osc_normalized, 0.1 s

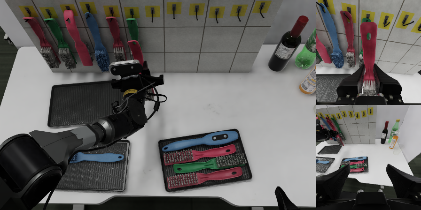R 102 -283 259, 86 16 -48, 13 -99 -10, 99. L 456 85 202, 95 -3 -32, 1 -99 15, 23. Camera -6 -2 853, 46 4 -89, 3 -100 -3

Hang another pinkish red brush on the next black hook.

[0.000, 0.000, 0.000, 0.000, 0.000, 0.000, -1.00, 0.051, -0.055, 0.047, 0.071, -0.045, 0.004, 1.00]
